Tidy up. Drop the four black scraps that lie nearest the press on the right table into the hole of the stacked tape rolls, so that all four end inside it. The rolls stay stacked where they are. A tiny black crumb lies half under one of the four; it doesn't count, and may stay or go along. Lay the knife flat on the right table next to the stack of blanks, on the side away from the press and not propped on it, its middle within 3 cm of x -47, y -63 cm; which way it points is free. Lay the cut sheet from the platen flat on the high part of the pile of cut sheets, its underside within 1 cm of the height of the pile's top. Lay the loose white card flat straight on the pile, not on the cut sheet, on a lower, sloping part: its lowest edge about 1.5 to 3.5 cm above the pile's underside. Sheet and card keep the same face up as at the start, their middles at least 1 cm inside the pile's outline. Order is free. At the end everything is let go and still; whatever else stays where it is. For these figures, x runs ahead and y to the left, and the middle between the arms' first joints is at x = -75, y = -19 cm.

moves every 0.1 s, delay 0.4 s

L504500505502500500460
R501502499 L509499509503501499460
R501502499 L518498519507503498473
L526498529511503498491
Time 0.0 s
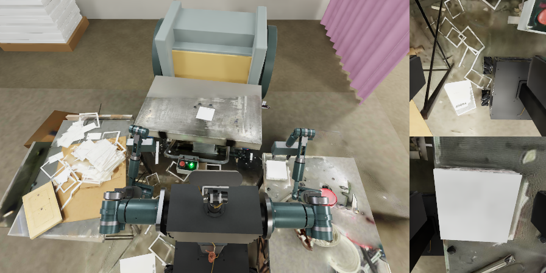C558 R617799402499600500600501496080e624782338 L407797407501600501600499500080e401783345

L534497537513504498500
R500501499 L538497542514505498500
L539497543515505497500e516500503
L539497543515505497500e515500502
L540498543514505497500
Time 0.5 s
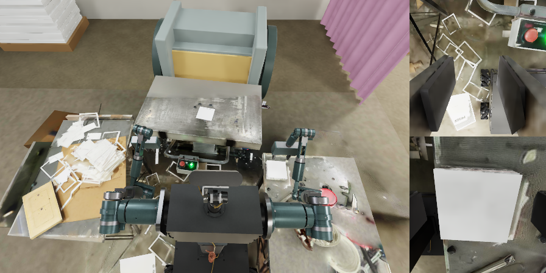C558 R617800402499600500600501496080e624782338 L415797417503599514600498496032e404783346

L540499543514505498500
L540500543514504498500
L540500543514504497500
L540501544513505497500e500494509
L540502544512504498500e498492512
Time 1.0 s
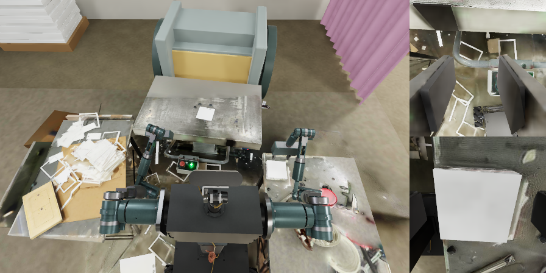C558 R617800402500600500600500496080e624782338 L436796441510591540599496486032e410782348

L538503544512504499500
L539503544512504498500
L541505544511504498500
L541506544511503498500e508483520
L541505545511503498500e508479524
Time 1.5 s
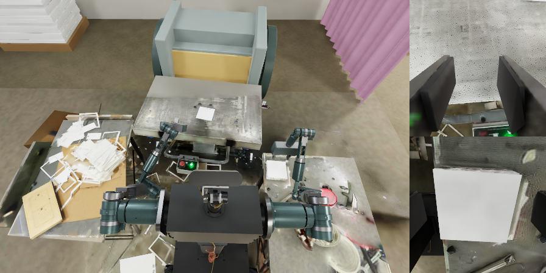C558 R617800402500600500600500496080e624782338 L457796465517578561597497477032e413779352

L540506545510504498500
L536505539509503498500
L533504534508503498500
L523503523505502499500e510477518
L514500513503501499500e502482515
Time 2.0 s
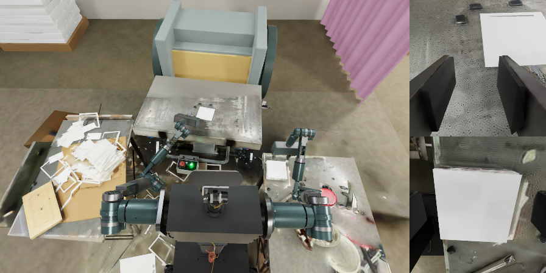C558 R617800402500600500600500496080e624782338 L478800489524562574595500470032e419771361

L507498506
L503500501
L503499499
L503499499
L503499500
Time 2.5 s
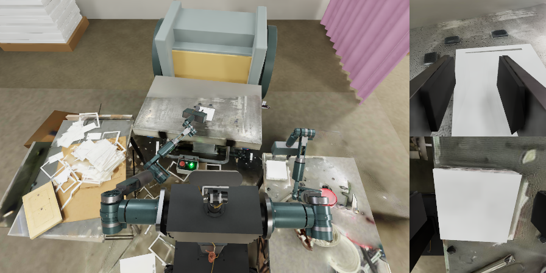C558 R617800402500600500600500496080e624782338 L491801502528553580594501466032e426761370

L502499499
L502499499
L503500499
L503499499
L503499499
L502499500
L502499499
L503499499
L503499499
L503499499
L503499499
L503499500
L503499500
L503498499
L502499499
L503499499
L503499499
L503499499
L502499499
L502500499
hold
L502499500
L502499500
L505504504
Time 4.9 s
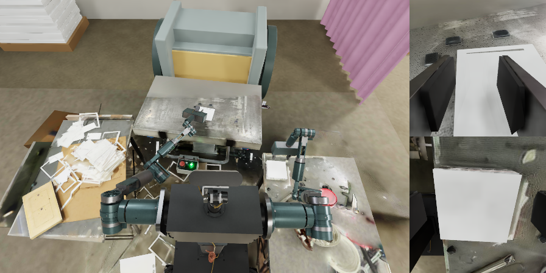C558 R617800402500600500600500496080e624782338 L491801502528553580594501466032e426761370

L509508508
L511513510
L512516511e518471515
L508513506e510478512
L502507502
L502504499
L502503498
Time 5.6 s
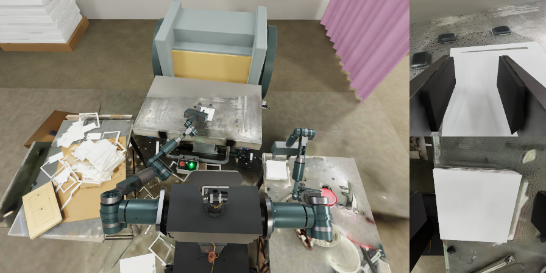C558 R617800402500600500600500496080e624782338 L493806505528553580594501466032e430756372

L502502498
L501502499
L502503499e496496504
L502502498e495496504
L502502498
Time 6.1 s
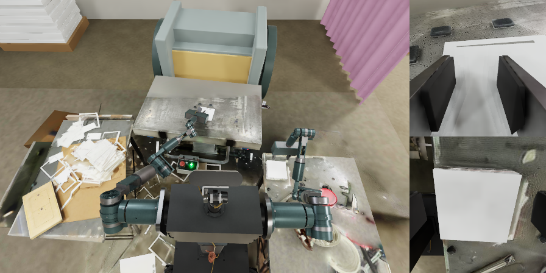C558 R617800402500600500600500496080e624782338 L494810506528553580594502466032e433751375

L501502499
L502501499
hold
hold
hold
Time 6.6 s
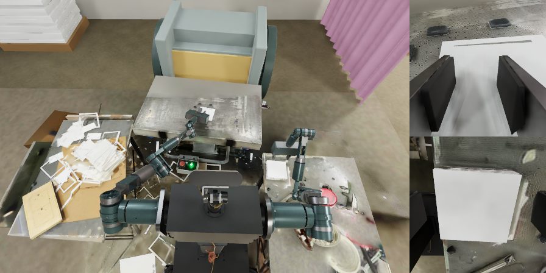C558 R617800402500600500600500496080e624782338 L495810506528552580594501466032e431751376

hold
L501502498
L500504498
L499504494
L499503489
L498502479
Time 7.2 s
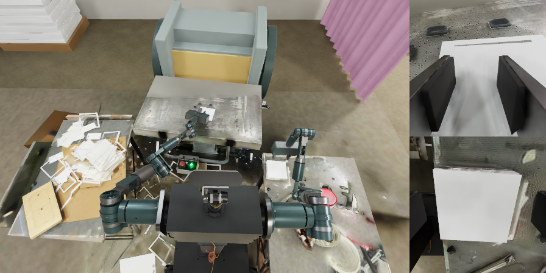C558 R617800402500600500600500496080e624782338 L495810506529552580594501466032e431751375

L497501471e466526487
L495503467e467525485
L496500467
L496501467
L496501468
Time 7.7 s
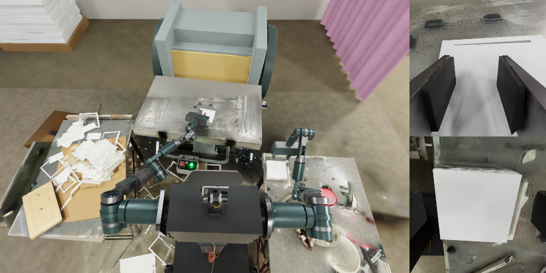C558 R617800402500600500600500496080e624782338 L495810500529552581594500466032e425759372

L496501467
L496501467e489522475
L497501467e493522474
L497501467
L496501467
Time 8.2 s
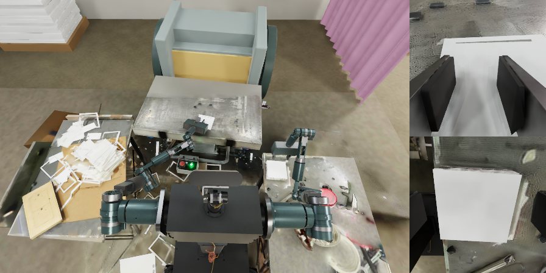C558 R617800402500600500600500496080e624782338 L492809483529551581594500466032e411771363

L496501467
L497501471e497516476
L498501475e501515476
L499502482
L499502489
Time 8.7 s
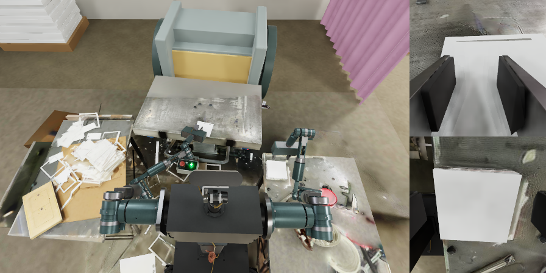C558 R617800402500600500600500496080e624782338 L490808466529551581594500466032e404780352

L499500493
L499499494
L500496496e505504494
L500493498e507503496
L500485497
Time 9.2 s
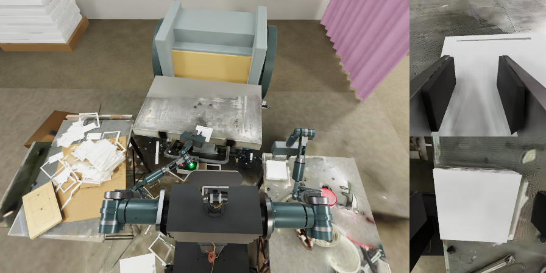C558 R617800402500600500600500496080e624782338 L488807457529551581594500466032e403785344

L500477495500500501500
L501481489507504512500
L502489484513507522500
L503498480515508527500e503509484
L504501479516509529500e505512477
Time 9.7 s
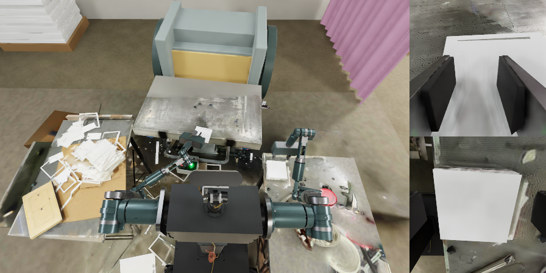C558 R617800402500600500600500496080e624782338 L487806455528553580594501466032e403786342

L504504478516509529500
L503505479517509530500
L502506481517509530500e494506483
L503507483517509530500e496508480
L501513488516509530500
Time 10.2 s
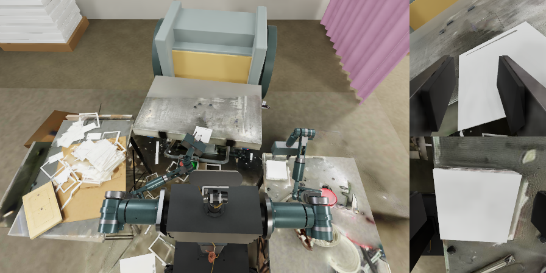C558 R617800402500600500600500496080e624782338 L488799446519540590578550462032e402788337

L502513492516509531500
L500513496515508527500e493501494
L500513498513507523500e497503489
L498512499508504515500
L500506500505503509500
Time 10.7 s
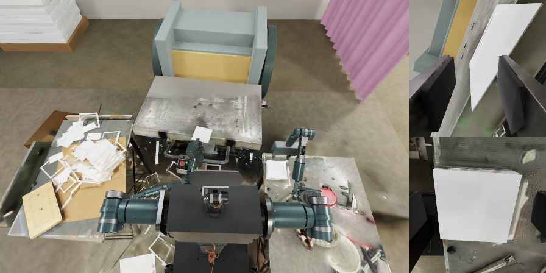C558 R617800402500600500600500496080e624782338 L489803437518520596537590475032e398790332

L500502501503501504500e503503492
Le505505490
hold
hold
hold
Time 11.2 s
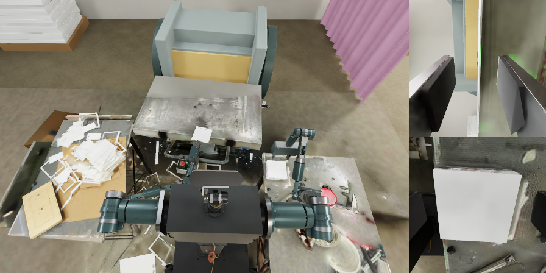C558 R617800402500600500600500496080e624782338 L489808437524505597499600495032e395789331

L501500504
L503500508500501500500
L504500511e511504493
L504500514e515506490
L504502513499500500500
L504502514
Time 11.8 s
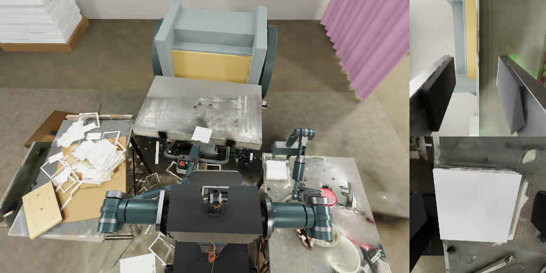C558 R617800402500600500600500496080e624782338 L489809437524505597498600495032e396790329

L504501512500501500500
L504500511e510502497
L502500506e508503493
hold
hold
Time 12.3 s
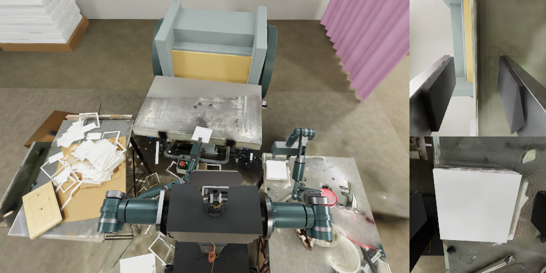C558 R617800402500600500600500496080e624782338 L492810444526506596498600494032e401791329

hold
hold
L500500500500501500468
L500500500500501500468
L499500500500500500489
hold
